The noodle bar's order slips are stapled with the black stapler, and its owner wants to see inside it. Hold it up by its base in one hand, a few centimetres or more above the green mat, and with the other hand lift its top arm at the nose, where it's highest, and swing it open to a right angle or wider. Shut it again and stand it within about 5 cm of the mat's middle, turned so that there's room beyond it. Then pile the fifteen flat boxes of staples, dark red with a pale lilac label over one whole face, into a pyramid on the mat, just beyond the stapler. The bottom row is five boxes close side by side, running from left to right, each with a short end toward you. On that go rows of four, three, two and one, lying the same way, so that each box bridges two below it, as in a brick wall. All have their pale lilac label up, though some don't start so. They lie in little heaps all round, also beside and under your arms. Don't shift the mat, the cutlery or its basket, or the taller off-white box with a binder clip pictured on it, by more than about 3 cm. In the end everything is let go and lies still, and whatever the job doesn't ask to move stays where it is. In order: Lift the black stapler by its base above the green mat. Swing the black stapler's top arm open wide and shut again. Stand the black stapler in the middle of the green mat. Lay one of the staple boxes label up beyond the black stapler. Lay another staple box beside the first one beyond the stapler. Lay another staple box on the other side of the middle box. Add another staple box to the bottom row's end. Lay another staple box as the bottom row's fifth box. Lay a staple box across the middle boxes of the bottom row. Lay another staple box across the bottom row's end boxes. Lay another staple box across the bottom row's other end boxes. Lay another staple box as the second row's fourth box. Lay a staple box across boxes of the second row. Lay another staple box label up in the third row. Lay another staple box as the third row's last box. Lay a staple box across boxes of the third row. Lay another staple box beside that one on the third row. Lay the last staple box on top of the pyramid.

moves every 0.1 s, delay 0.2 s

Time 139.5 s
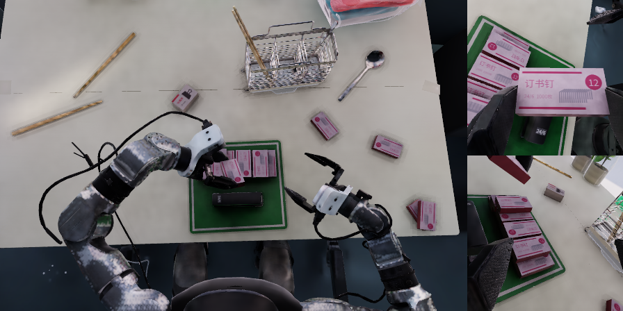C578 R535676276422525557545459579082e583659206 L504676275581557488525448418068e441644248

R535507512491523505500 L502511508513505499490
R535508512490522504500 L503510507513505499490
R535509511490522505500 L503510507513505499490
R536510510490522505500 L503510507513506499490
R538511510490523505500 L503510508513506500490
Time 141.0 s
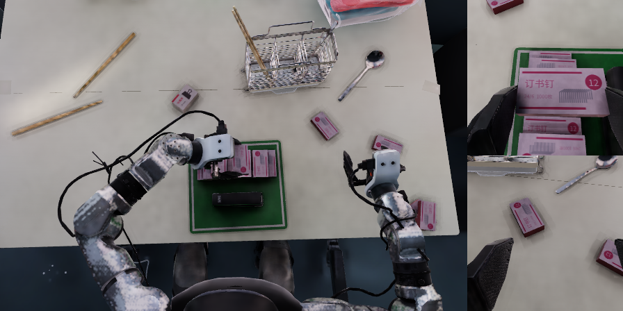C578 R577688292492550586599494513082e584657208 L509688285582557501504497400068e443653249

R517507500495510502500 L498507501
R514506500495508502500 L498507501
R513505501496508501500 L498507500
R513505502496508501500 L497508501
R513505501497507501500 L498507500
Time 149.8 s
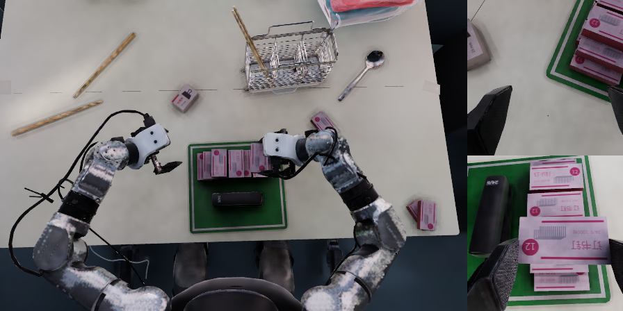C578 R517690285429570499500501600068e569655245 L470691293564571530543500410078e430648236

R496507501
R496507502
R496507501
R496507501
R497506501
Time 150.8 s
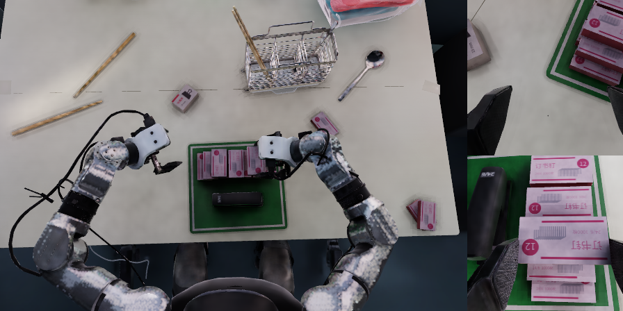C578 R516695285429570497497501600068e568658246 L470691293564571530543500410078e430648236

R498498501
R498498501
R499498501
R499498501
hold
hold
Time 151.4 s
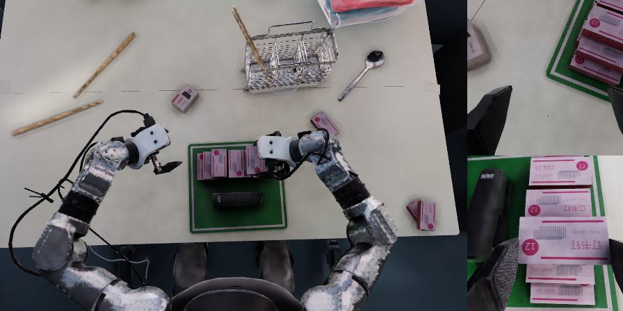C578 R515695285428570497497501600068e567658246 L470691293564571530543500410078e430648236

hold
R502505499501500499490
R504511497
R502516496
R500518497
R498515499
R498513499
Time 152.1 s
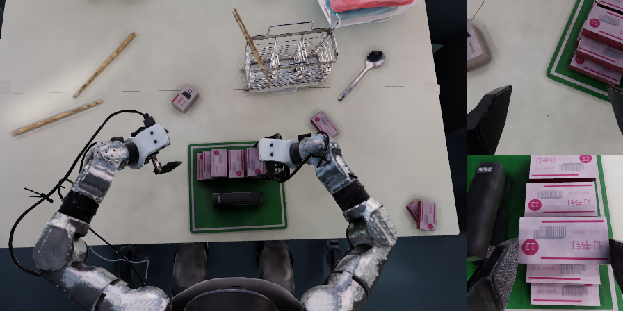C578 R516698284428570498498500600068e568660245 L470691293564571530543500410078e430648236

R499508499
R500505499
R501503498500500499514
R501502498500500499513
R500502498500499499511
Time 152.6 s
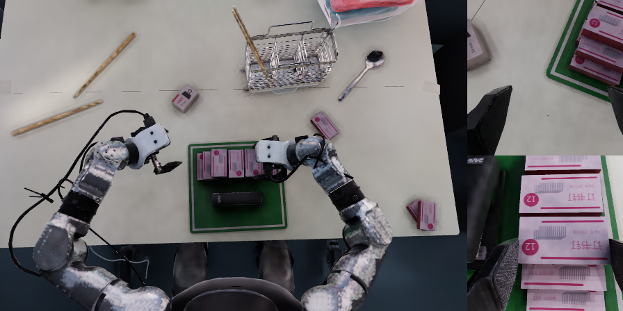C578 R515702285428570499498500600068e566661245 L470691293564571530543500410078e430648236

R502502499
R502502499
hold
hold
hold
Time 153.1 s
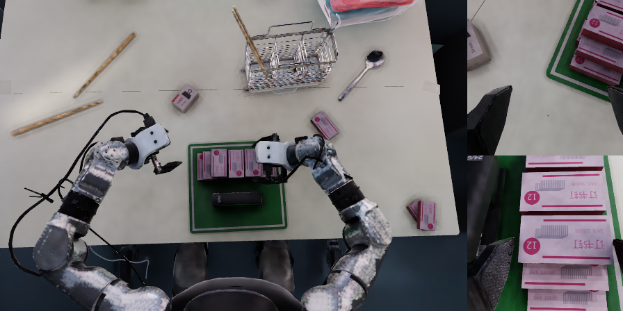C578 R515702284429570498497500600079e567661244 L470691293564571530543500410078e430648236

hold
R500487500
R499474500
R514476496500501496500
R526486490498502493500
R535495486498502491500
R524498489498502494500
R524497489498501494500
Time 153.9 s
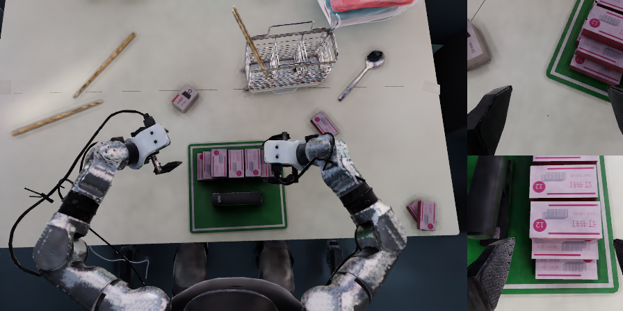C578 R522696283435576500498499600079e571656243 L470691293564571530543500410078e430648236

R529497488498502492500
R538498487498502489500
R527499490499502492500
R527499491499501493500
R532499490499502491500
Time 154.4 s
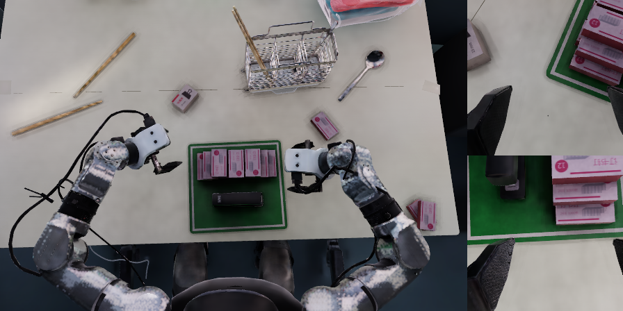C578 R536695278446584499500501600079e577650237 L470691293564571530543500410078e430648236

R540498488499502489500
R528498491500501492500
R529498491500501492500
R533499490500502491500
R542499488499503488500
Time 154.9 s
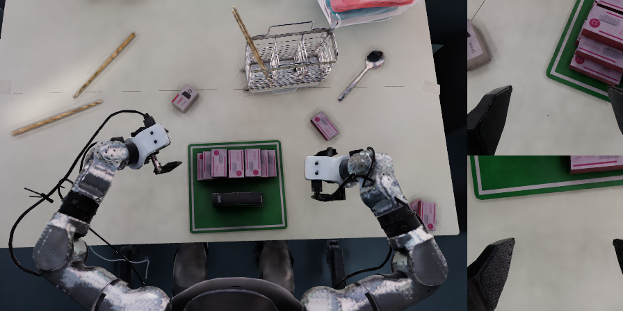C578 R549694274458591499502502600079e581645231 L470691293564571530543500410078e430648236

R529499492500502492500
R530498492500502492500
R535499490499502490500
R543498488499503488500
R532499492499502491500
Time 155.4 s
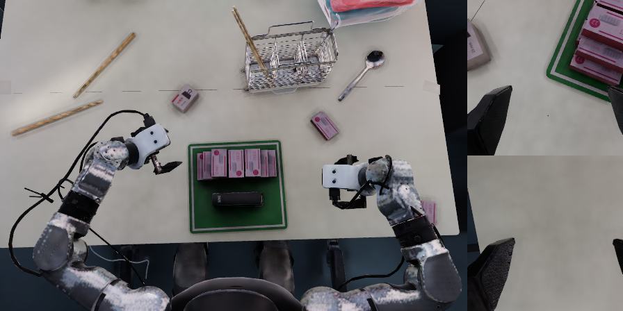C578 R563694270470595499504502600079e583641226 L470691293564571530543500410078e430648236

R533499491499503491500
R536499490499503490500
R544499486499504488500
R533499490500503491500
R534499490499503491500
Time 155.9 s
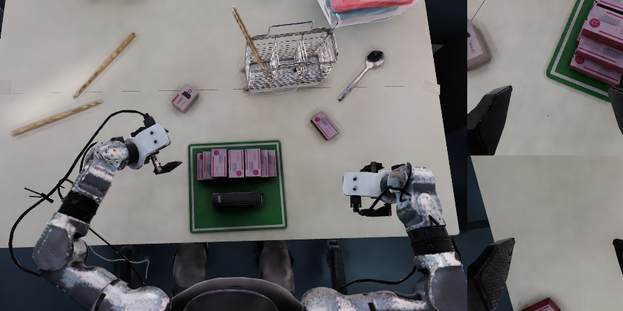C578 R576693266483599499506502600079e584637222 L470691293564571530543500410078e430648236

R538499489499503489500
R546499485499503487500
R535499488499503490500
R535498488499503490500
R539498487499503489500
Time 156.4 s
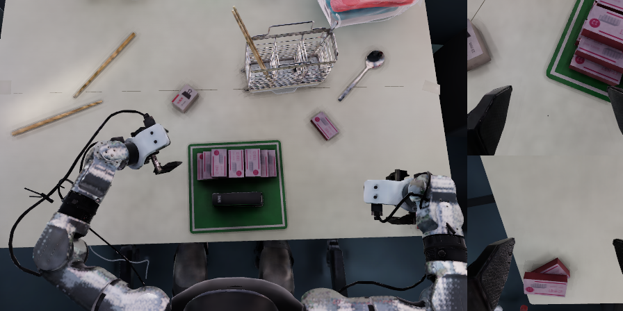C578 R592692262499600499509501600079e584634219 L470691293564571530543500410078e430648236

R547498483498504487500
R536498487498503490500
R535498487498504490500
R535499486498503490500
R536499485498504490500
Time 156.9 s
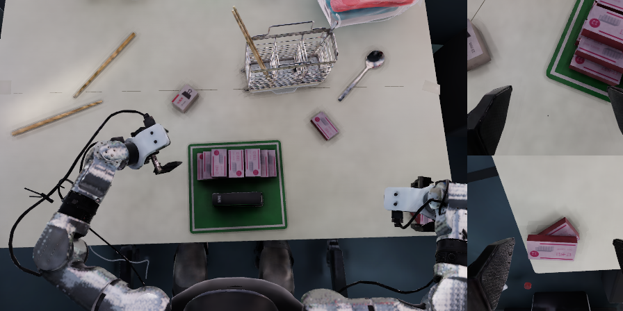C578 R606691258513599498510500599079e584633218 L470691293564571530543500410078e430648236

R531499486498503491500
R526499488499503493500
R519500490499503495500
R512505492499502497500
R507509493498502498500
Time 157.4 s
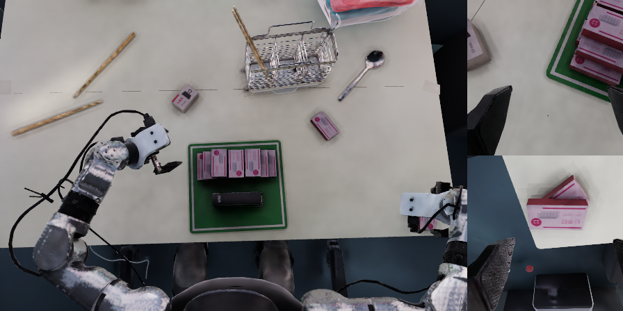C578 R617691256523597498512499599079e584634218 L470691293564571530543500410078e430648236

R506511493498502498500
R506509493498503498500
R507509493498503498500
R506509494499502499500
R506508493499503498500
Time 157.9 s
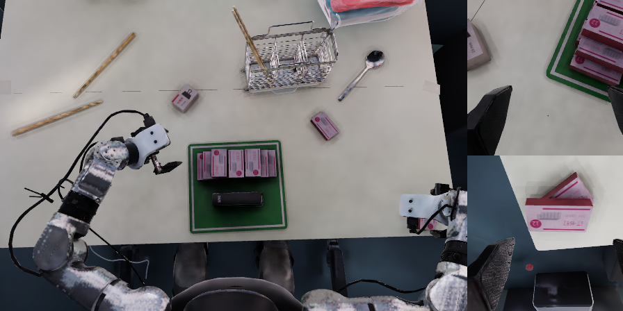C578 R618694255524597498512499599079e584636219 L470691293564571530543500410078e430648236

R507504493499503498500
R505503494498502498500
R506501494
R506500494
R505500494
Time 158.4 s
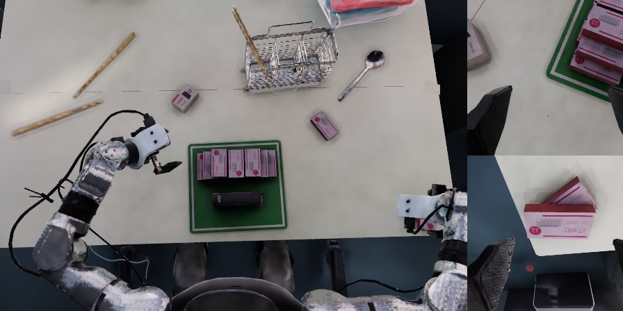C578 R618697255525597498512499599079e585637219 L470691293564571530543500410078e430648236

R505500494
R504500495
R504499497
R503499497
R502500498
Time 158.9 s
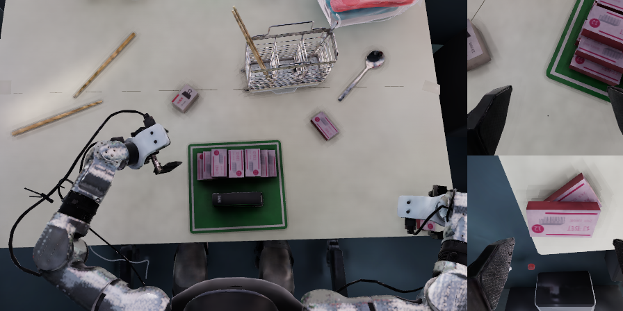C578 R619697254525597497513500599079e585637219 L470691293564571530543500410078e430648236

hold
hold
hold
R502509501501500500500 L485500501
R503518502501501499500 L470501501
R505522501 L463501502
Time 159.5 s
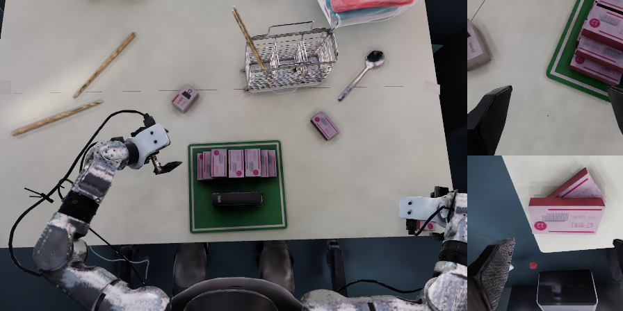C578 R619697254526597496514500599079e585638219 L470691293564571529542500409078e430648236

R504520500 L475500502
R504517499 L489499501
R502511500 L497500500
R501506500
hold
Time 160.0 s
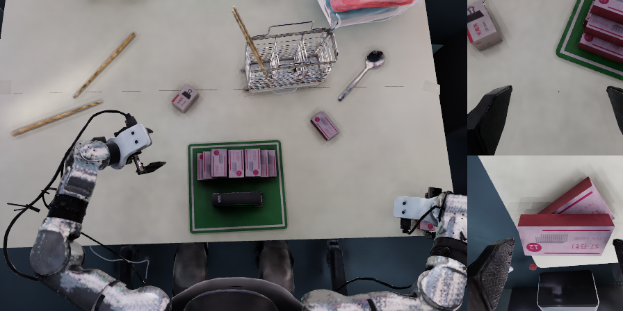C578 R621705254527596497515499599079e585643221 L461691293564571529542500409078e429648234

R499501501
R499501501
hold
R500501500500500500477
R499501500500500500477
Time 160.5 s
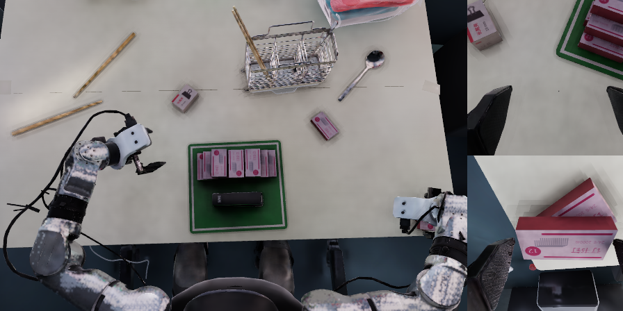C578 R621706254527596497515499599079e585644221 L461691293564571530542500409078e429648234

R499500500500500500486
R499500500500500500489
R499500500500500500489
R500500500500500500489
hold
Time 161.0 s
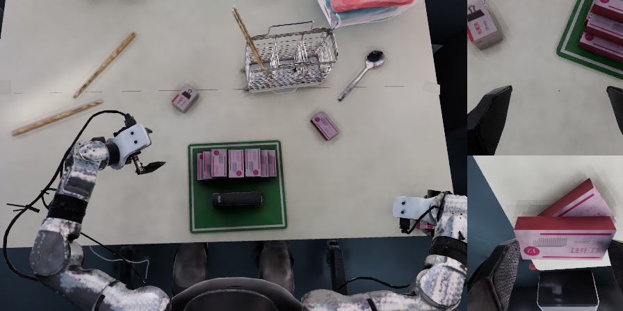C578 R621706254527596497515499599067e585644221 L461691293564571530542500409078e429648234

hold
R500491500
R500481500
R486481505
R470488510501499500490
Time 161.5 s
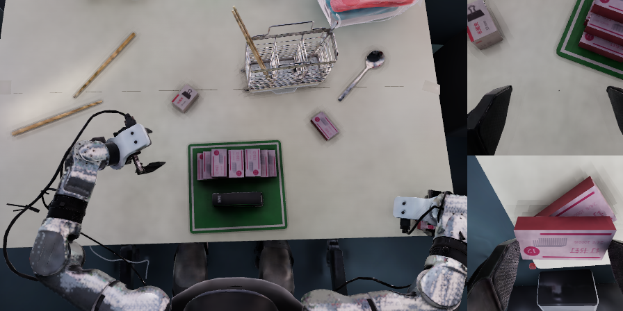C578 R621704254528596496514500599067e585643221 L461691293564571530542500409078e429648234

R460493514
R470496511
R471495511501500501490
R468492513502499500490
R461491515
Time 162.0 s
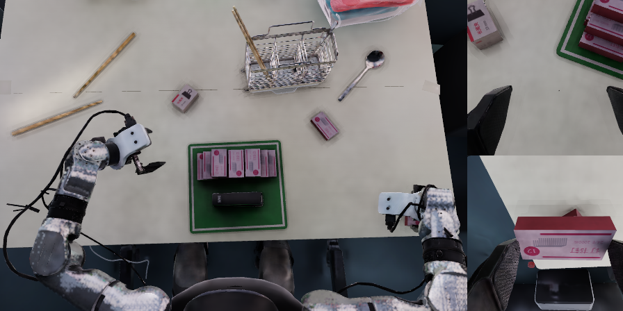C578 R610700256528596496512501599067e585637219 L461691293564571530542500409078e429648234

R473492511
R473493511501499500490
R468493513
R460492517501497499490
R473493512
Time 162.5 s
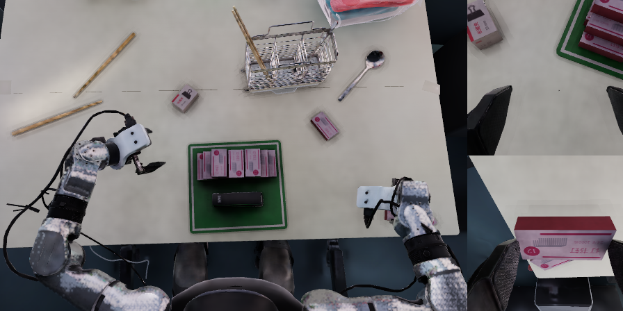C578 R596698260527596496512501599067e584637220 L461691293564571530542500409078e429648234

R475492511502499498490
R471493510
R461492515502498500490
R474494510
R474494510501498498490e493499520
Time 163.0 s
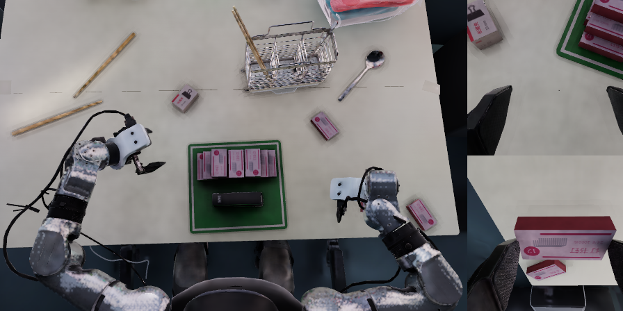C578 R582696264527596497509501600067e583642226 L461691293564571530542500409078e429648234

R469493511e489491527
R460495512500498499490
R474502500497500500490
R474501501
R469498506499499500490
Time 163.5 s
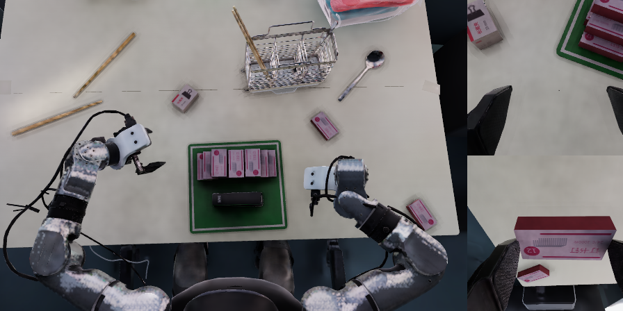C578 R568693270529596501505497600067e578641236 L461691293564571530542500409078e429648234

R460494512
R474498505
R474497506499500500490
R469495509
R458492514501497500490
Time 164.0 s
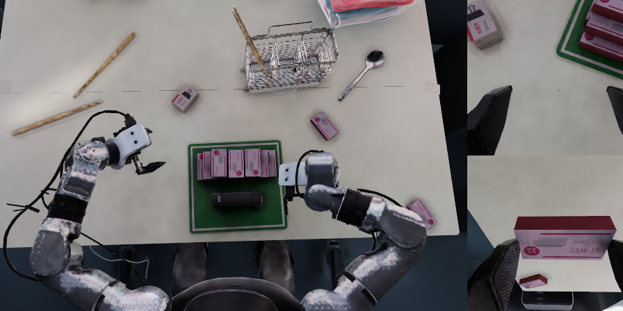C578 R555692272529596499504500600067e570639247 L461691293564571530542500409078e429648234

R474494509
R473494509
R468493511501500501490
R458491514501498501490
R473493510
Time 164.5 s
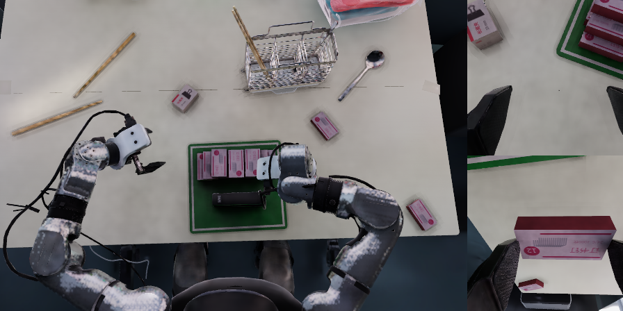C578 R542691276529596499502500600067e559637254 L461691293564571530542500409078e429648234

R472492511501499500490
R468491512e466487506
R457490514502497500490e456487506
R472493509
R474494510
